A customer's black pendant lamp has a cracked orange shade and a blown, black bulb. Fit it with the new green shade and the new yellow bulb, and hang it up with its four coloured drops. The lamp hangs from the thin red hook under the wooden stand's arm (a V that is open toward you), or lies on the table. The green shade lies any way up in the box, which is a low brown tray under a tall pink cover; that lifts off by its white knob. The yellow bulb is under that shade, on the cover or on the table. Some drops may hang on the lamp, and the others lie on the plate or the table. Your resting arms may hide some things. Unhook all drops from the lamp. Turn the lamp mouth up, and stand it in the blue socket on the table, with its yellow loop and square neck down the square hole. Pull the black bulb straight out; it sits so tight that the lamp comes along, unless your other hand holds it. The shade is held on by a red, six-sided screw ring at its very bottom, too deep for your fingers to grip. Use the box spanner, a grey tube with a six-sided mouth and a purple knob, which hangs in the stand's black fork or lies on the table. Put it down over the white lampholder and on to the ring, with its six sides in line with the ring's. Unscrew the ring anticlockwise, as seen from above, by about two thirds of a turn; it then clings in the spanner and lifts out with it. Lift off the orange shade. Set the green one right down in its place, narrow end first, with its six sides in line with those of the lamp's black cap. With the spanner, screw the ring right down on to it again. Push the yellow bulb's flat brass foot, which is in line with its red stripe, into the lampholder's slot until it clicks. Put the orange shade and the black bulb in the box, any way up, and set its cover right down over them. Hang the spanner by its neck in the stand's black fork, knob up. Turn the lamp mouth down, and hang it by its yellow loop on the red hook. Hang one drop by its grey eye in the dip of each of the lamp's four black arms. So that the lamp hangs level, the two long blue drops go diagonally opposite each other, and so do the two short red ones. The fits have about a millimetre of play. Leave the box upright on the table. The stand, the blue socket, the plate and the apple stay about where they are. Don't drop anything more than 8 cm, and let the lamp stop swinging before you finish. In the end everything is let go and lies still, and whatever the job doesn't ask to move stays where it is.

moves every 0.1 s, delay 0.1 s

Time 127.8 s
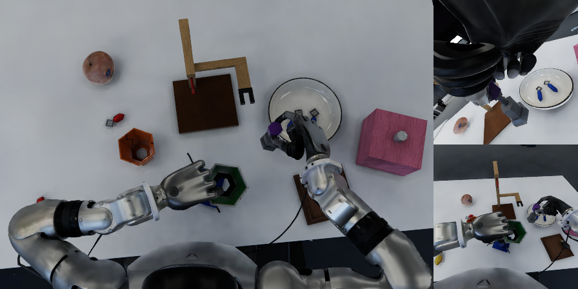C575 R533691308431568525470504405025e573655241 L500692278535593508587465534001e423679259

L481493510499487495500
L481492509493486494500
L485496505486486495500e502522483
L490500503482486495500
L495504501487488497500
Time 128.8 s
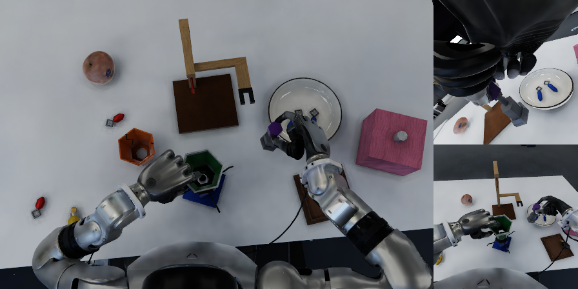C575 R533691308431568525470504405025e573655241 L491693282541591501568469567001e427695248

L500498498
L501498498
L501499498
L501499497
L501499497
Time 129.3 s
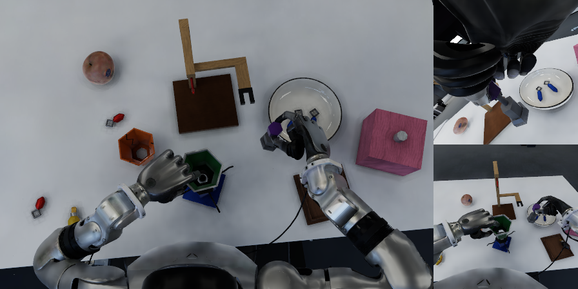C575 R533691308431568525470504405025e573655241 L491693283540592502568469567001e427695247

L501498498
L501498498
L501498498
L501498498
L501498498
L501499498
L501499498
L501499498
L502504500500502500500
L502509501e505507494
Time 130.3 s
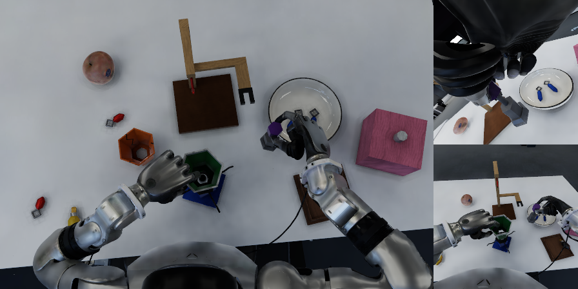C575 R533691308431568525470504405025e573655241 L491694282540591502568469567001e427695247

L500516501e505509489
L497521506
L495525510497497503500
L495527512496496503500
L494524511495496503500
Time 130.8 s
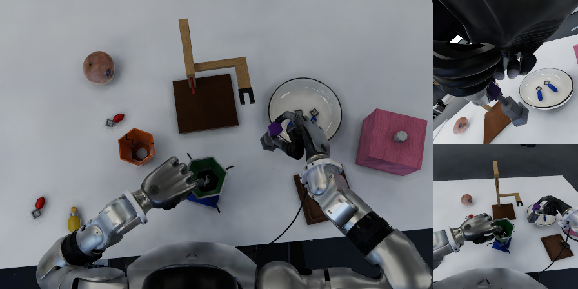C575 R533691308431568525470504405025e573655241 L493696280544590504570463561001e428698242

L492523510493496505500
L492521509492496506500
L492521509491495506500e503503498
L491521509491495505500e503504497
L491521509491495505500
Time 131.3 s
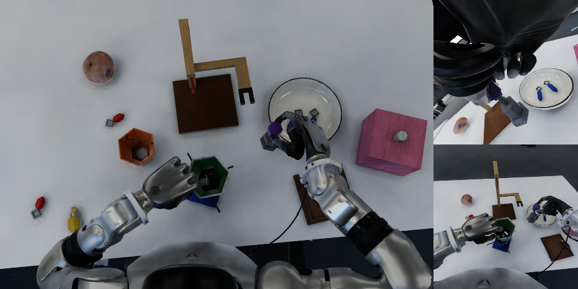C575 R533691308431568525470504405025e573655241 L493696280545589506571460559001e429698242

L491520508492495506500
L491520507491495506500
L491520507491495506500
L491520507491495506500
L491520507491495506500
L491520507491495506500
L491520507491495506500
L500500500500500500500
hold
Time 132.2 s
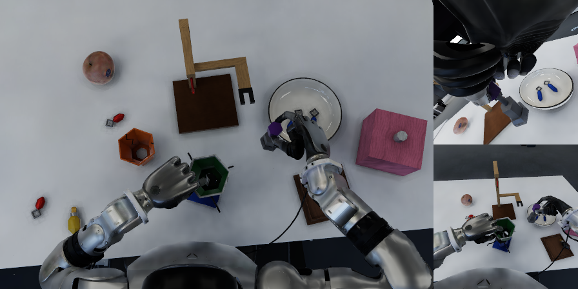C575 R533691308431568525470504405025e573655241 L494696280546589506570460558001e429699241

L499502501
L498503505
L498505507498497500500
L498505507498497500500
L498505507498497500500
